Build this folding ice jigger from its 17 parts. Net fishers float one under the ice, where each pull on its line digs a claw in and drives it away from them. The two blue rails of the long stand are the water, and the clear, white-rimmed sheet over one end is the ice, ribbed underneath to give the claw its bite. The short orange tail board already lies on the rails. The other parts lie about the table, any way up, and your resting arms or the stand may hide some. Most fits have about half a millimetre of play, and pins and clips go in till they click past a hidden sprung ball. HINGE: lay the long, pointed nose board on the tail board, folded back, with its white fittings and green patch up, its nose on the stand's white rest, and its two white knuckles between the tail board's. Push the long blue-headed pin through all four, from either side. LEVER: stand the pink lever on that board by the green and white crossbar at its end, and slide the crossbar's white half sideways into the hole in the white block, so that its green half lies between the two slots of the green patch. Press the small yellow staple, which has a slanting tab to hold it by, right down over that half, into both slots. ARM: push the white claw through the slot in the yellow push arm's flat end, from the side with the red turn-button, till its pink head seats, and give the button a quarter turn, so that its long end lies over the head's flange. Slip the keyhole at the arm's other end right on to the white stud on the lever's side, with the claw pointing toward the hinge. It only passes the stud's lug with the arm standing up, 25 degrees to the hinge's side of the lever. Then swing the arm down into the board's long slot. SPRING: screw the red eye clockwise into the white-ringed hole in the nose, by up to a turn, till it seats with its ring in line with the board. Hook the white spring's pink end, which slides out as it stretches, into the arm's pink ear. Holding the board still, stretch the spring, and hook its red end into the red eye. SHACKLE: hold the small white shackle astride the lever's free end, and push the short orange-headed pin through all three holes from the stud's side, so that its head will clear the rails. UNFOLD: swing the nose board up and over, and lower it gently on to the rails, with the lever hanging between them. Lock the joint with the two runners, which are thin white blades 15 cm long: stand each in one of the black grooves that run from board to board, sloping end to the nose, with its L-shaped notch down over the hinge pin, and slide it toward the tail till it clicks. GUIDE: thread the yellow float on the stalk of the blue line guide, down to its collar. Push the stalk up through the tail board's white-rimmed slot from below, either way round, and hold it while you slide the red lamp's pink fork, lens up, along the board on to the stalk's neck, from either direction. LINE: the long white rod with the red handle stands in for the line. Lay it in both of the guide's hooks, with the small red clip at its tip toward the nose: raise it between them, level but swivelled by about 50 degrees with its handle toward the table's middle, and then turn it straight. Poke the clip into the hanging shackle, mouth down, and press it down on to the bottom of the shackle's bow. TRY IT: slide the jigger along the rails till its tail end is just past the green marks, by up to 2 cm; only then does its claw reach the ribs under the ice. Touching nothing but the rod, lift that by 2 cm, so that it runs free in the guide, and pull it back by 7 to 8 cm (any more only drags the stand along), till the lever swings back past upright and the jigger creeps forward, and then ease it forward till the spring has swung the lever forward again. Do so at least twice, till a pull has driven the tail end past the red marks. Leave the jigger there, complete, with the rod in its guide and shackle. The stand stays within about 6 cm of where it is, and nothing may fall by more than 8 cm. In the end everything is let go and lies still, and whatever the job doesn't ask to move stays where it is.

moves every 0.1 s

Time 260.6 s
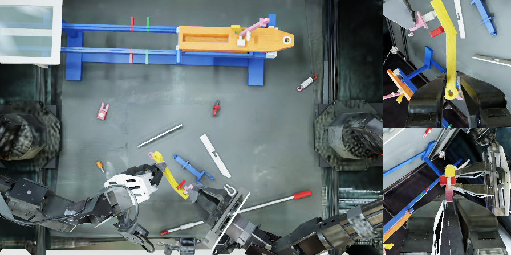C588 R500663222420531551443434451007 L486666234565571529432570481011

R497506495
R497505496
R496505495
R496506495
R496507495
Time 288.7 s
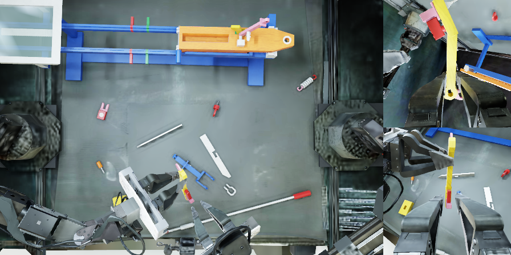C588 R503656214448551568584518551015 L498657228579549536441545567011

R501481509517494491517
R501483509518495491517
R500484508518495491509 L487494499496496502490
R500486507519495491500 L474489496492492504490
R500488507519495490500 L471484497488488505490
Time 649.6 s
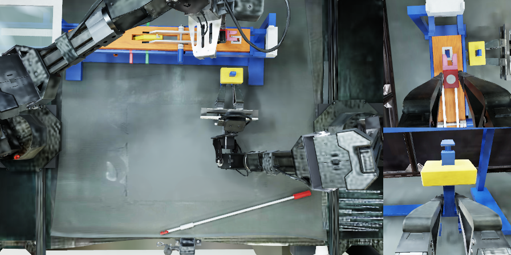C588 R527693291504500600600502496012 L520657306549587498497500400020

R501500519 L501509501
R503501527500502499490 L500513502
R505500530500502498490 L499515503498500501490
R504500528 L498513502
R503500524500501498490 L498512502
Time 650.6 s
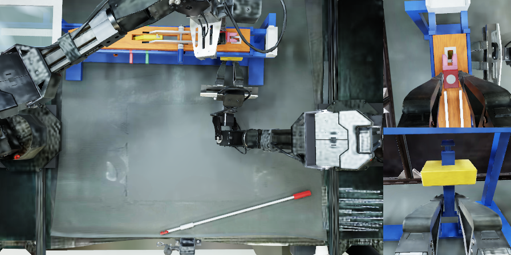C588 R527693306505499600600500495012 L520663307549587497496499400020

R501496507 L496504499
R502493506 L496505499
R501490505 L496505499
R501490504 L496505500
R501491503 L497504500
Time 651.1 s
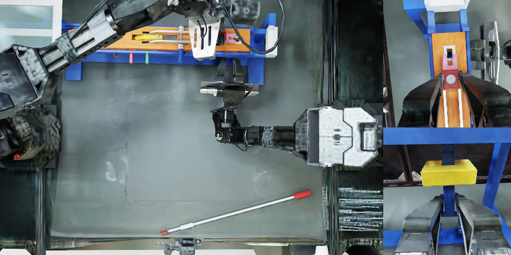C588 R527692308506499600600499494012 L520663306549587497496499400020

R501492501 L497504500
R502492502 L497505499
R501494501 L497504500
R502495502 L498503499
R502496502
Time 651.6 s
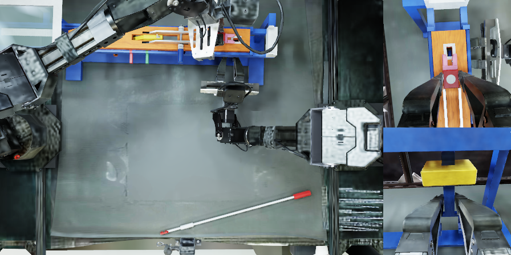C588 R527690308506499600600499494012 L519664306549587497496499400020

R502496502
R501496502
R501498501
hold
hold
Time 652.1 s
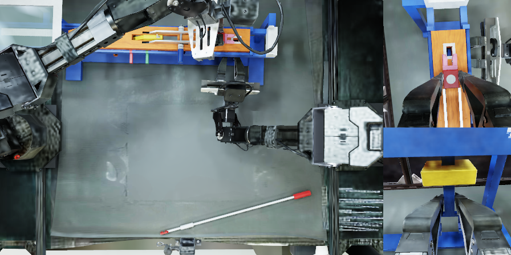C588 R528689308506499600600500494012 L519664306548587497496499400020

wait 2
R500498499 L500502501
R500497500
R500496500 L500503501
R500496499
R499497500 L501503500
R499496500
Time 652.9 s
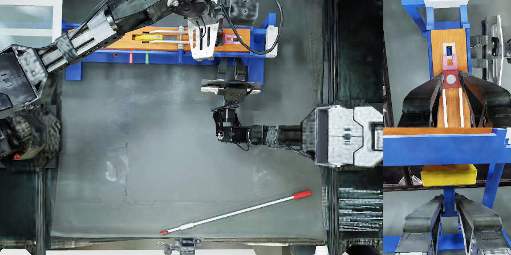C588 R528688308506499600600500494012 L519665306548588497496499400020

R500496500
R500496500
R500494500
R499492500
R500500500500500500490 L500500500
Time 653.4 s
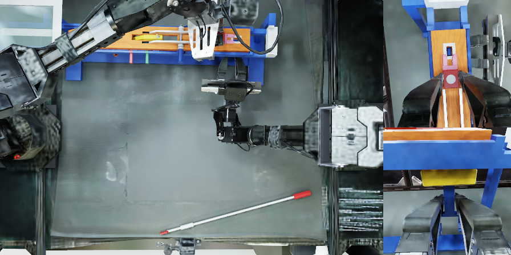C588 R528687308506500600600499494012 L519664306549587497496499400020

R500500500 L500500500
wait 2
R500499500
R500496500 L501502500
R500495500 L501502500
R500493500 L501501500
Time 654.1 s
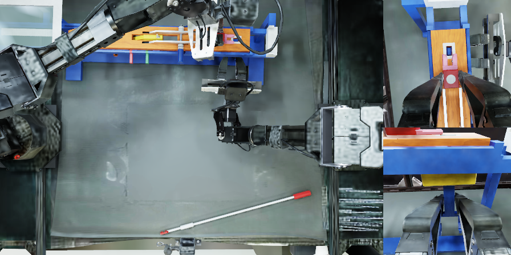C588 R528686308506500600600498494012 L519665306548588497496499400020

R500493500 L501503500
R500493500 L501502500
R499494500 L501502500
R499494500 L500504500
R500494500 L500503500
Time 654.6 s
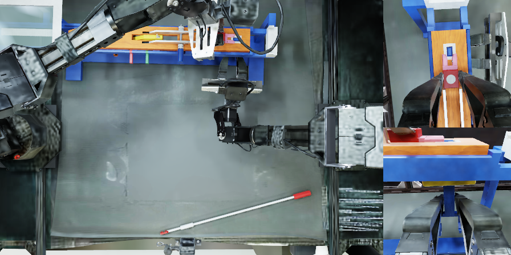C588 R528684308506500600600498494012 L519664306549587497496499400020

R499494500 L500503499
R499494500 L500503499
R499493500 L499503500
R499494500 L500502500
R499494500 L500502499
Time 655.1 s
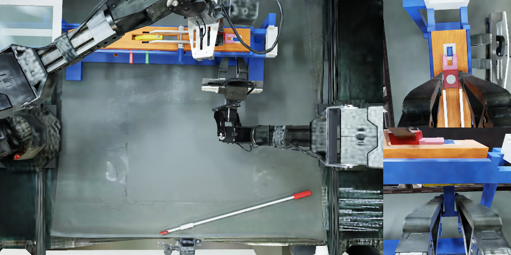C588 R528684308506500600600497494012 L519664306549587497496499400020

R498495500 L500503499
R499495500
R499495500 L500504500
R499495500 L500503500
R499497500 L500504500
L500502500
L501502499
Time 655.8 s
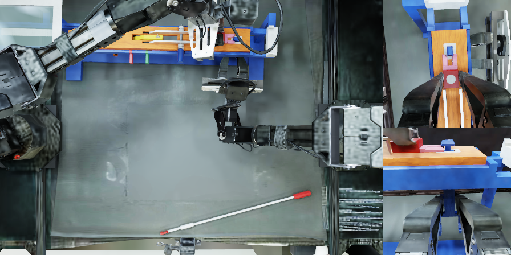C588 R528682308506500600600498494012 L519664306549587497496499400020

L500503500
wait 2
L501501500
L503501500
L504501500
L505502499
L506501499
L506502499
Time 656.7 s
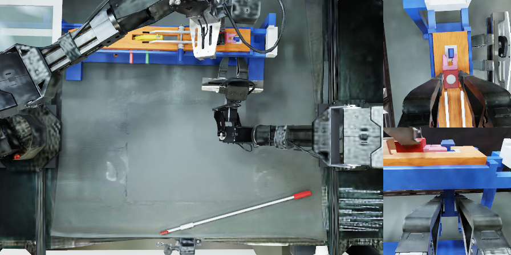C588 R528682308506500600600498494012 L520664307549587497496499400020

L506502499
L507502498
L508502498
L509500498
L508502500
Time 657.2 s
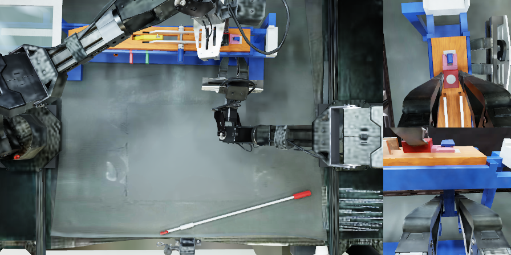C588 R528682308506500600600498494012 L522664306548587497495499400020

L507502501
L507502500
L506501500
L505501500
L503501499
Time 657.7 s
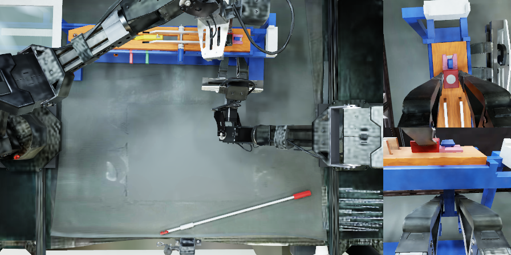C588 R528682308506500600600499494012 L524664306548587496496498400020

L502501500
L503502500
L502502501
L503501500
L503502500
L502501500
L503502500
L503501499
L503502500
L503502500
L502501501
L502501500
R500500500500500500515 L501500501500499499514
R499501500500500500515 L500500500500500500513
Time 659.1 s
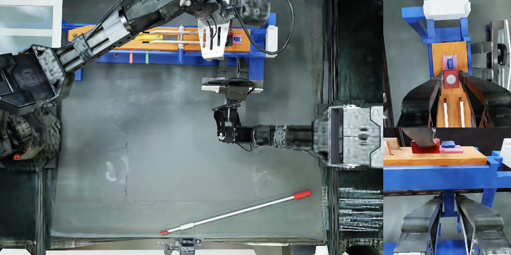C588 R528682308506499600600499494020 L524665306548588496496498400026

R500501500500500500511 L501500499500500500510
R500503500 L501495500
R500503500 L501494500
R500503500 L501495499
R500502500 L501495498
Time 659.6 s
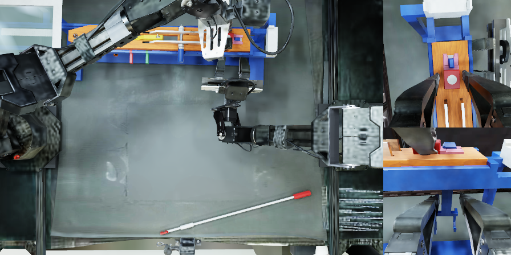C588 R528682308506499600600499494026 L524666306547588496496498400031

L501495500
L501495499
L501495499
L501496501
L500497499
L500496499
L500497500
L500497500
L500497500
L500497500
L500497500
L500497499
L500497499
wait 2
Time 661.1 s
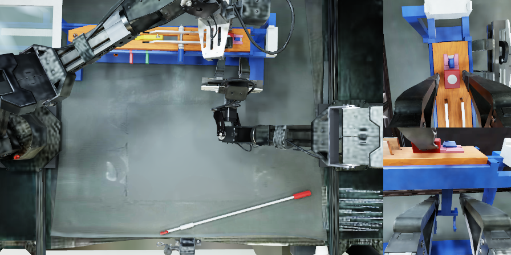C588 R528682308506500600600499494026 L524665307548588497496499400031

hold
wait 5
R499500485 L500502501
R498501470
R495501458500499499500
R494500469
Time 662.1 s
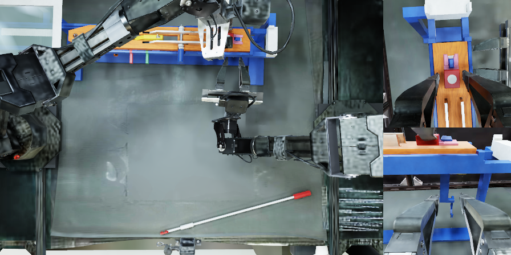C588 R528683299506500600600498494026 L524665306548588497496499400031

R497496471497498498500
R501493468494498496500
R501489460492497495500
R502484456491495495500
R503484457489494494500
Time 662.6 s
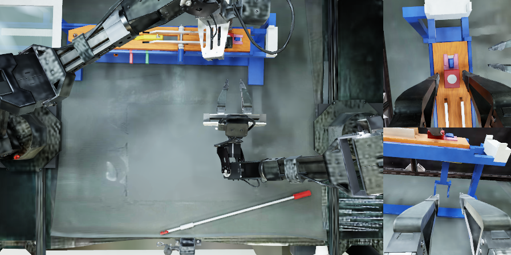C588 R528680284502509600599489499026 L524665306548588497496499400031

R505484461489494494500
R505486463489494493500 L492488500
R505486464490493493500 L483476500
R504488466490492493500 L478467501501499501500
R504487466490492494500 L473477491501496502500
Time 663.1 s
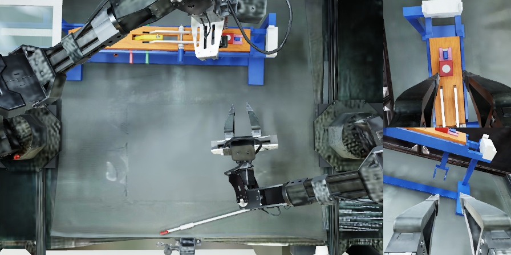C588 R531675269495524597596476511026 L519658305547588497496499400031

R503487466490491494500 L470491483501493504500
R502487467490491495500 L472498477501493503500
R501488468490491495500 L476505468502494504500
R500488468490490495500 L480510462502494504500
R500488469490490495500 L482513462502493504500
